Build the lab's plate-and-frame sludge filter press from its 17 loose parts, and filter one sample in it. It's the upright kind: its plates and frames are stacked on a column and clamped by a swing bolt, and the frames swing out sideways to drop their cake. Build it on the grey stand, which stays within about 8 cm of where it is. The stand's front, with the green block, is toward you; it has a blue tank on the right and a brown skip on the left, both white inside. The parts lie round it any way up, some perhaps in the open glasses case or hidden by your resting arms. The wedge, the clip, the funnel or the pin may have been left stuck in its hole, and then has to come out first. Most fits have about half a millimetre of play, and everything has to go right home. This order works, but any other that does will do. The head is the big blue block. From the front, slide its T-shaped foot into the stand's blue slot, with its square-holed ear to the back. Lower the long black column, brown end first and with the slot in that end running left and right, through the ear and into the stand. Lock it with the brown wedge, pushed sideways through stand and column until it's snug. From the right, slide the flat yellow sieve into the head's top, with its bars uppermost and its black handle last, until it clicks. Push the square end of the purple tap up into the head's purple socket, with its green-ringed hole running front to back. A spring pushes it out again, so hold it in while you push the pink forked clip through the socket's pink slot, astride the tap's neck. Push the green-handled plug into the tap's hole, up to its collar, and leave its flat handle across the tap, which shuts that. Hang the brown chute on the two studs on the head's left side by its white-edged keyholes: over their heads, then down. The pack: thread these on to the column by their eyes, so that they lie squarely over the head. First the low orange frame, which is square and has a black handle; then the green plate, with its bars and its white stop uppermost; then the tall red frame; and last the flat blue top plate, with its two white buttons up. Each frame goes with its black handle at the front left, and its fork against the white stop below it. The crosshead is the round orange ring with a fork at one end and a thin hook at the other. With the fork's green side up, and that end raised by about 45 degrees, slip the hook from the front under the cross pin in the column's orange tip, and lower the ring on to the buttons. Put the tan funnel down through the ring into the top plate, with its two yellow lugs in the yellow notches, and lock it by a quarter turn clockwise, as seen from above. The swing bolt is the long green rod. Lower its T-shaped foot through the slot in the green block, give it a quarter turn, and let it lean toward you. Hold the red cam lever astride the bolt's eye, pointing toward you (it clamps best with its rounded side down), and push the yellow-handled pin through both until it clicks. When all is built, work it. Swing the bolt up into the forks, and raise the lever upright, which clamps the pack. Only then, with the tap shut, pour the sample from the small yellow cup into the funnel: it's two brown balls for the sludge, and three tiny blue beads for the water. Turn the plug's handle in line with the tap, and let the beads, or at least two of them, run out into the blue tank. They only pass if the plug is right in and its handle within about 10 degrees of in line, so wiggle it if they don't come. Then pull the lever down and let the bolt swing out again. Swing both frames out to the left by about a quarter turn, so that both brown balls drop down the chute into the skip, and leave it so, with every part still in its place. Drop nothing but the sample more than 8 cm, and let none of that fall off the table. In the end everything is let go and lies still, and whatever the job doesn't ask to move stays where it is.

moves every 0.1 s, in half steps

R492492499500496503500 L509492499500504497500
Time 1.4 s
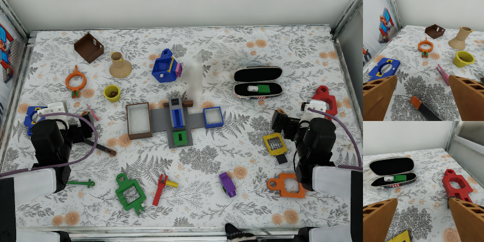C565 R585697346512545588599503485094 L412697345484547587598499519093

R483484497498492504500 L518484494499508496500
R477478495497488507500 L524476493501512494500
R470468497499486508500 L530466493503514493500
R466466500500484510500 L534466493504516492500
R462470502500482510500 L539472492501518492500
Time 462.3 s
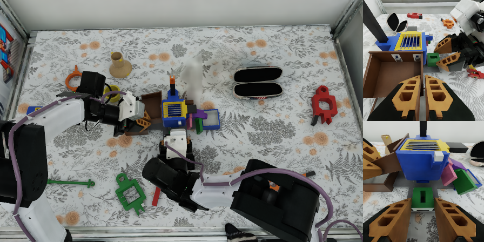C565 R493705329495545589600500505038 L475695338586551502502501400003

R502508499 L506490498
R502506499 L506490498
R502508499 L506490498
R500508497 L506490498
R500508497 L506490498
R500508497 L506490498
R502508499 L506490498
R502508499 L506490498
R502506499 L508488497
R500508497 L509486496
R500508497 L511484495503502498497
R502508499 L514482495
R502508499 L514480495
R500506497 L515478494504504495497
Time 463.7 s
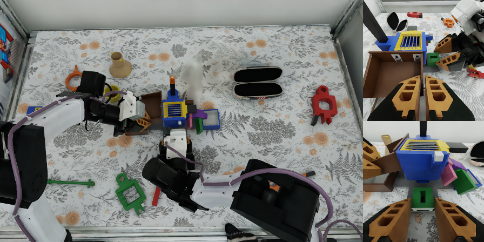C565 R493705329495545589600500505038 L475695338585552502502501400003

R500508497 L517476493503504493497
R502508499 L519474492503506493497
R500506497 L519474492503506493497
R500508497 L519474492503504493497
R500508497 L519474492504506492497
R502508499 L520474493504506492497
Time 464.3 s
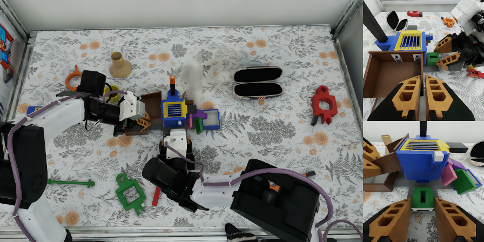C565 R493705329495545589600500505038 L475695338585553502502501400003

R500508497 L520474493503506490497
R500508497 L520474493503506490497
R500508497 L520474493503506490497
R502508499 L520474493503506490497
R500508497 L520474493503506490497
R500508497 L520474493503506490497
R500506497 L520474493503506490497
R500508497 L520474493503506490497
R500508497 L520474493505506489497
R502508499 L518478494503506490497
R502508499 L518480494504506492497
R500506497 L515482494503506493497
R500508497 L515486494503506493497
R500508497 L516488491501506494497
R502508499 L516492488501506494497
R500508497 L515494487498506494497
R502508499 L516498484497506495497
R502506499 L514500485498506497497
R500508497 L512502489496504498497
R500508497 L510506490497502500497
R502508499 L509508491
R500508497 L506510491497502502497
R500508497 L505514489495500503497
R502508499 L503516490493500505497
R502508499 L502520489493500505497
R500508497 L499522488493500507497
R500508497 L499526488491498509497
R500508497 L499526488491498509497
R500506497 L499526488491498509497
R500508497 L499526488493498507497
R502508499 L499526488493498507497
R500508497 L499526488493498507497
R500508497 L499526488493498507497
R500506497 L499526488491498509497
R502508499 L499526488491498509497
R500508497 L499526488493498507497
R500508497 L499526488493498507497
R500508497 L499526488493498507497
R500508497 L499526488491498509497
R500508497 L499526488493498507497
R500506497 L502518489494500502497
R500508497 L506510491496500498497
R500508497 L510502490498502494497
R500508497 L513494491499502488497
R500508497 L513494491499502488497
R502508499 L513496491498502487497
R500508497 L515496490498502487497
R500508497 L515496490498500484497
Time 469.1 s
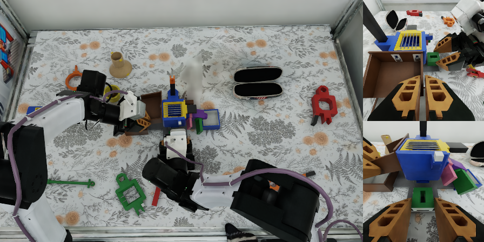C565 R493705329495545589600500505038 L475695338584554502502501400003

R500508497 L513498488498500484497
R500508497 L513498488496500483497
R500508497 L512496489495500486497
R500506497 L512494489495502486497
R500506497 L511494487496502488497
R500508497 L511494487496502488497
R500508497 L512494489496502488497
R500508497 L512494489496502488497
R500508497 L512494489496502488497
R500506497 L512494489496502488497
R500508497 L512494489496502488497
R500508497 L512494489496502488497
R500508497 L512494489496502488497
R500508497 L512494489496502488497
R500508497 L512494489496502488497
R500508497 L512496489495500486497
R500508497 L512496489497500485497
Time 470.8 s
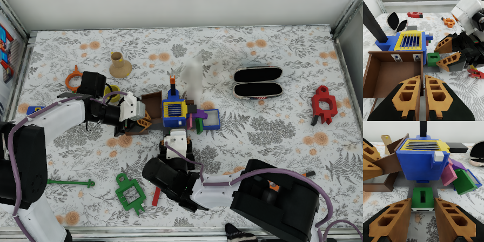C565 R493705329495545589600500505038 L476695338586551503502502400004

R500506497 L513496488496500483497
R500506497 L513496488497500485497
R500508497 L512496489497500485497
R500508497 L513496488497500485497
R500508497 L513496488497500485497
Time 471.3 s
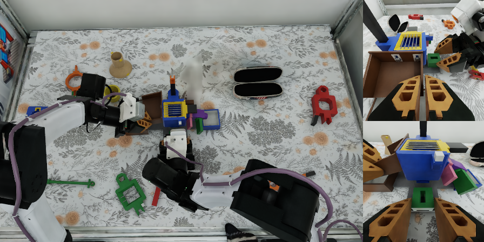C565 R493705329495545589600500505038 L476696338587549504503502400004

R500508497 L513496488497500485497
R500508497 L513492488497500485497
R500506497 L512492489497500485497
R500506497 L513492491497502485497
R500508497 L513490491497502485497
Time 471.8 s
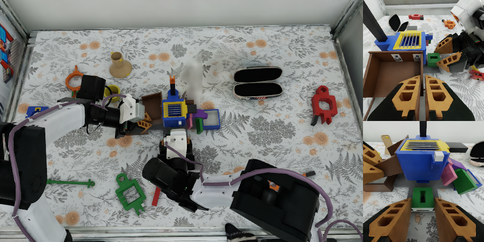C565 R493705329495544589600500505038 L476696338587549505504502400004

R500508497 L513490491495502486497
R500508497 L513490491495502486497
R500508497 L513490491495502486497
R500506497 L513490491495502486497
R500508497 L513492491495502486497
R500508497 L513490491495502486497
R500508497 L513490491495502486497
R500506497 L513490491495502486497
R500506497 L513490491495502486497
R500508497 L510496490495500489497
R500508497 L507502493495500493497
R500508497 L504508495493500497497
R500508497 L500512497493498500497
R500506497 L500514497494498502497
R500506497 L499516498494498502497
R500508497 L498520497492496503497
R500508497 L498522497491496504497
R500508497 L496526498491496504497
R500506497 L495528496490496507497
R500508497 L495532496489496508497
R500508497 L493534497489496508497
R500506497 L493534497489494508497
R500506497 L493534497489494508497
R500508497 L492534496489494508497
R500508497 L492534496489494508497
R500506497 L493534497489494508497
R500508497 L493534497489494508497
R500508497 L493534497489494508497
R500508497 L493534497489494508497
R500508497 L493534497489494508497
R500508497 L492534496489494508497
R500506497 L492534496489494508497
R500506497 L492534496489494508497
R500508497 L492534496489494508497
R500508497 L494528499490496507497
R500506497 L494520502495496506497
R500508497 L492512503496496505497
R500508497 L493504505501496504497
R500508497 L493506507499496506497
R500508497 L491508509499496506497
R500506497 L490510510497494507497
